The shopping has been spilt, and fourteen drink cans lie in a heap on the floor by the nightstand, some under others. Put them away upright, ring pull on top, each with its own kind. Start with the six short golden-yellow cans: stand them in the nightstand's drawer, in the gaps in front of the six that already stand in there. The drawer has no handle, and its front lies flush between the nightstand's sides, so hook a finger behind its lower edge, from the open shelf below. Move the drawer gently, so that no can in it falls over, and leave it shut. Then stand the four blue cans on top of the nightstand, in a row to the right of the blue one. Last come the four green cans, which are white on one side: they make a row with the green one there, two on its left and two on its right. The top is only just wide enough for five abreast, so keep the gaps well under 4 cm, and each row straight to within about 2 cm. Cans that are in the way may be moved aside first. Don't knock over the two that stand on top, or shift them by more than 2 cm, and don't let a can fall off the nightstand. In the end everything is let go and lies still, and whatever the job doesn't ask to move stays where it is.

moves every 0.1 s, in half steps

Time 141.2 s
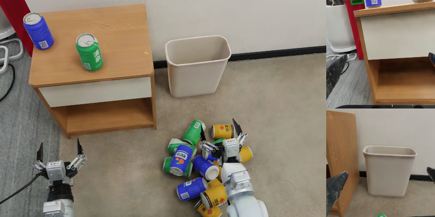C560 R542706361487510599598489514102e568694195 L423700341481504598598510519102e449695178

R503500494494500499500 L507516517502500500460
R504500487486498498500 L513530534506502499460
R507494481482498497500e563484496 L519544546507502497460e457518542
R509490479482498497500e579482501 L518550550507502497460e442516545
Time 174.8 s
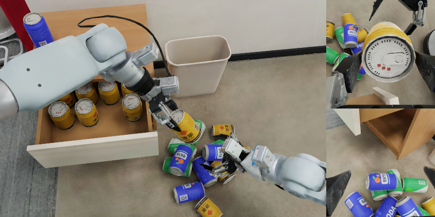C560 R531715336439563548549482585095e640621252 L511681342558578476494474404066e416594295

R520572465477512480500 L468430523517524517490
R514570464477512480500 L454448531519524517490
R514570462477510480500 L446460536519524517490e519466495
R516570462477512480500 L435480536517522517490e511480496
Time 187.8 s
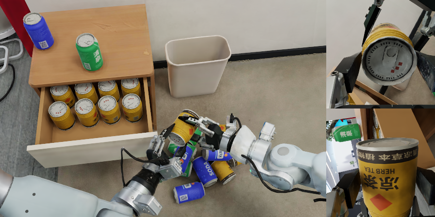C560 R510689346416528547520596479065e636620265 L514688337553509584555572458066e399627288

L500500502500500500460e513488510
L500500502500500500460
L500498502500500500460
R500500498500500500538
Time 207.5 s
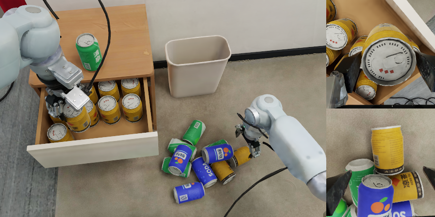C560 R579771360498600498539499408094e606675276 L436678346500600501438501422066e408564272

R505504495
R503504496
hold
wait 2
R502520498504498501493 L500526498
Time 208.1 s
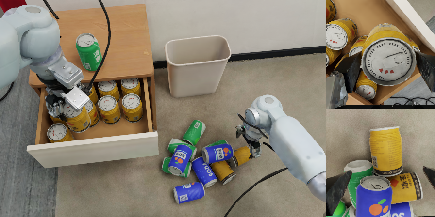C560 R580772360498600498539499408094e607675275 L437678346500600501438501422066e408564273

R503538494508496503494 L498552498
R504550487509494506495 L497568491
R508550489510494504500 L499568492
R506550491508494503500 L501566496
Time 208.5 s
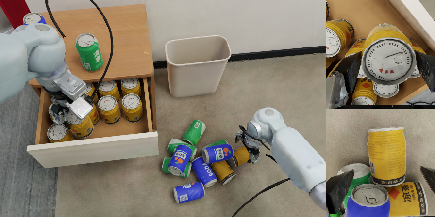C560 R580781359495600505542506410089e608677271 L436690346501600502438502422066e407568276

R503548494506496503500 L501566496
R501530494 L501542496
R498526498 L501536496
R497526506 L500536500
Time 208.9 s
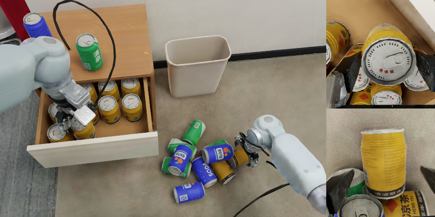C560 R581788358495600506543508410089e607678270 L436698346501600501438502422066e408572279

R495528503 L501542496
R497516506 L500526498
R497514506 L500520500
R497514508 L500518502
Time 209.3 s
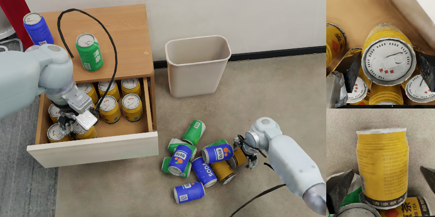C560 R580792358495600506543508410089e604680271 L436703346501600501438501422066e408574281

R497514506 L500520500
R497512506 L500518500
R497512508 L500516500
R497512508 L500516500
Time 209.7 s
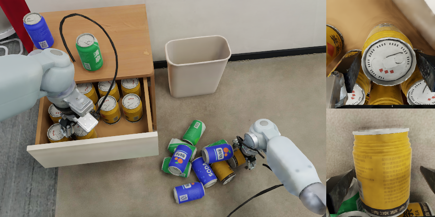C560 R580796358495600506543508410089e602680272 L436706346501600501438501422066e408576282

R497508506502498500460 L500510500500500502515
R497506506502498500460 L500504500500500502515
R497502504500500500460 L500502500500500500513
R500502500500500500460 Le494506501
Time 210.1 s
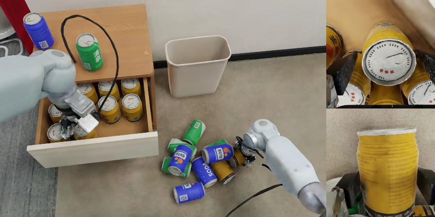C560 R580796359495600507544509410065e602681272 L436707346500600501437501422079e408576283

R498502500500500500460
R498502500500500500460
R498476500 L500486498
R500450498 L500470498
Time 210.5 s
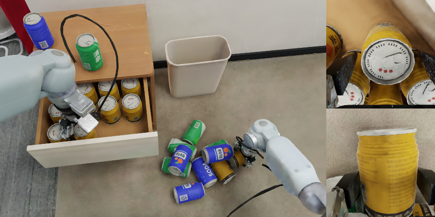C560 R580794357495600506544507410065e603680272 L436706346500600501438501422079e408576282

R499426504 L502454502
R494418511 L502448500
R492418509504496503490 L502446500
R495418505504496501490 L502448500
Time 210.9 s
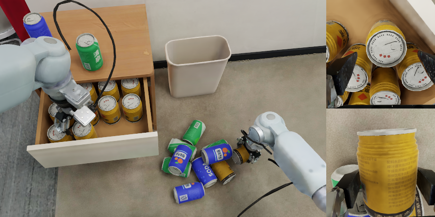C560 R581780357495600506544507411065e610676269 L436696346500600501438501422079e407571279

R497416506508492499490 L506450501
R497416506512486500490 L510450500
R499418504514482498490 L526456500497500495516
R502418502515478496490e542466468 L539466498495498493516
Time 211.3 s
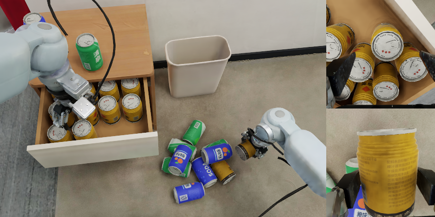C560 R582765357496599513553513416065e619669264 L439687345502600499438501421088e408568276

R502418502519472497490 L546480502497498493512
R506418501523468496490 L549490500497498493500
R510420500525466494490 L551496498495496491500
R504420499523466494490 L551500498495496491500
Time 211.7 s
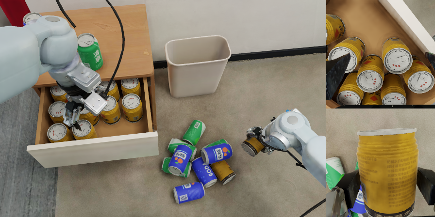C560 R585751357496596526570522432065e628658257 L449685345508600497441502420095e410568278

R500422498523466494490 L551502498495496493500
R496424497525466494490 L553500499495498493500
R487432494524466492490 L551500498495498491500e501520516
R481438491522466491490e529424474 L551500498495496491500e498522514
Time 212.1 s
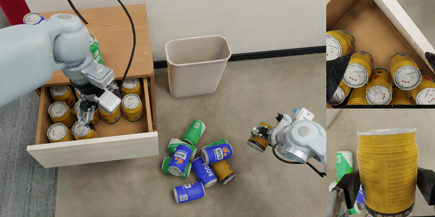C560 R585737357493591541585527454065e637642251 L459685345513599494443502418095e412571281

R469442491523464494490 L553500497495496491500
R467444491523464494490 L551500498495496491500
R458452487521466493490 L553500499495496491500
R451456488523466494490 L551500498495496493500
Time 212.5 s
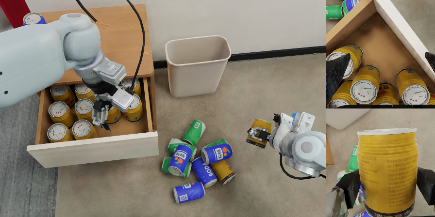C560 R579727356486584553594528481065e640627249 L469685344519598491446503416095e414574284

R440462484523466494490 L551500496495498493500
R436470481521466493490 L551500496495498491500e505524517
R426472480521466495490 L551500498493496491500e501526516
R426474482521466493490 L553500497493496491500
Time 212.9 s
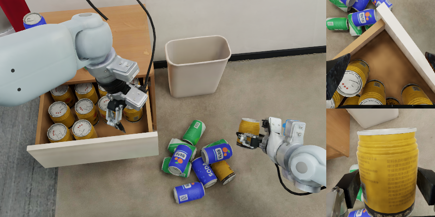C560 R567721354477575562597523508065e641620249 L479685344525596488448503415095e416577287

R424474481521466493490 L553500499495496491500
R422474483521468495490 L553500499495496491500
R422474483523468496490 L553500501495496491500
R422474483523466496490 L553500499495498491500
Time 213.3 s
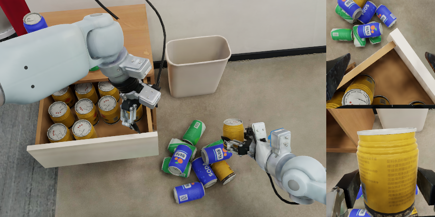C560 R552716351466566567593514534065e640623248 L490685343531594485451503413095e418580290

R422474483521466495490 L553500499495498491500e503530517
R423474485521468495490 L553500499495496491500e501532516
R423470485523468496490 L553498497495496491500
R423468487523466496490 L553498499495496491500
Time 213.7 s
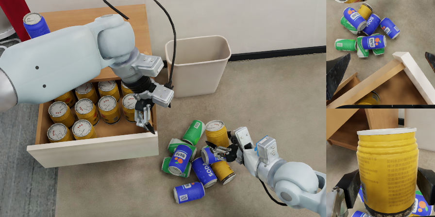C560 R538712348453558566582503556065e640629248 L500685343537591483453502412095e420584293

R429470488521470497490 L551498500495496493500
R442474493519476497490 L540500501497496493500
R452478494515480496490 L533500499497498493500e498526510
R470482497508488499490e497524493 L518500499e493526507
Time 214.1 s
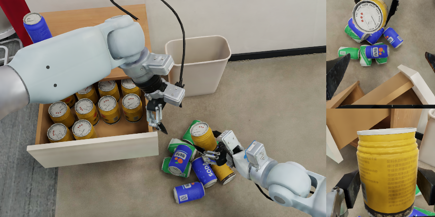C560 R527709345444553564572494569065e639635247 L507685343541590482455502411095e422587295

R476482500508490501490e497520493 L516500499
R478484500508490499490 L514498500498498498500
R478486500508490499490 L516498499
R479484503508492499490 L514500498
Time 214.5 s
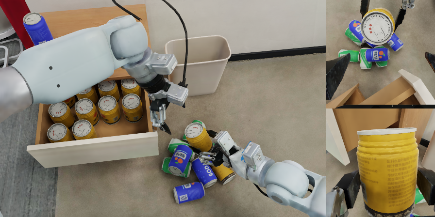C560 R523708344440551562567490574065e638638247 L510685342542589481455502410095e422590296

R482486501506494499490 L514500500498500498500e493520505
R482486501506494499490 L512500500e489524504
R480484499506492501490 L512498498499498496500
R480484499506492501490 L510498500
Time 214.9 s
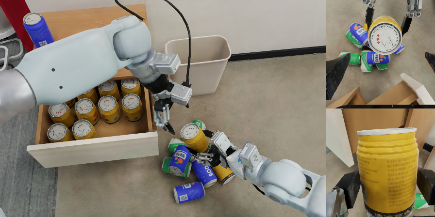C560 R520707344437549560563487576065e638640247 L512685342543588481456502410095e422592297

R487488504506496501490 L506498499
R493490505
R497490504
R497490504
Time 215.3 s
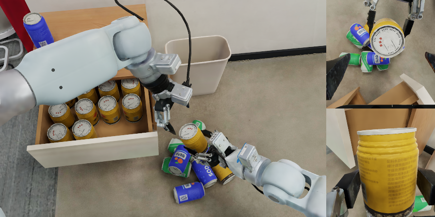C560 R519707344437549560563486577065e638641247 L513685342543588481456502410095e422593297

R497490504
R497490504
R497492504
R497492504
R498494502
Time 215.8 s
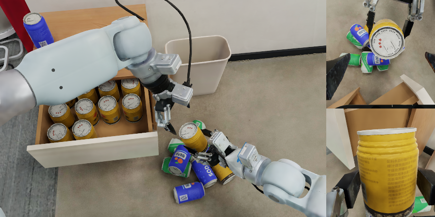C560 R519706344437548561563486577065e638641247 L513685342543588481456502410095e422593297

R498496502
hold
hold
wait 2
L511524496498500498500
